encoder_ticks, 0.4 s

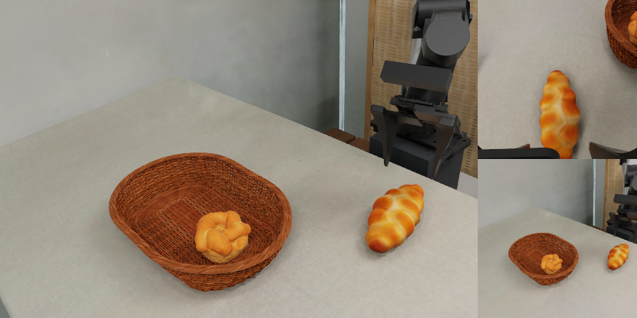R joints 36 55 34 -29 14 16, 214 118 87, 65 17 -74, 25 -97 0, 73. Camera 792 459 548, -48 -68 -55, -77 63 -11
2456,2677,2435,1721,2210,2228,73

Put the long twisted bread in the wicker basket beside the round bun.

2467,2659,2407,1741,2224,2240,73
